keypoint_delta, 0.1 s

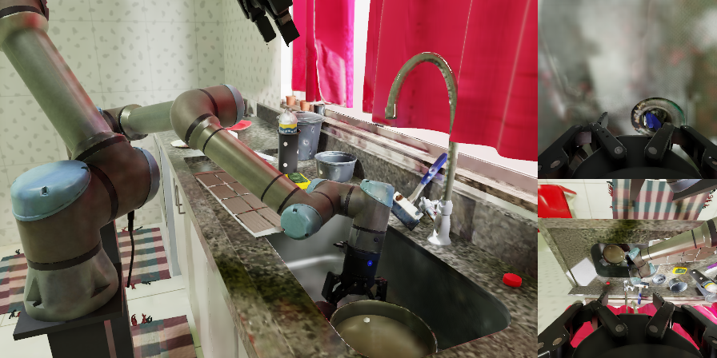R 20 0 659, 47 86 17, -34 0 94, 88. L 185 606 727, -18 95 -25, 95 23 19, 87. Camera 602, 0 34 94, 100 0 0

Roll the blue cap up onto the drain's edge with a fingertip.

R500500500 L497502498501499500501500500
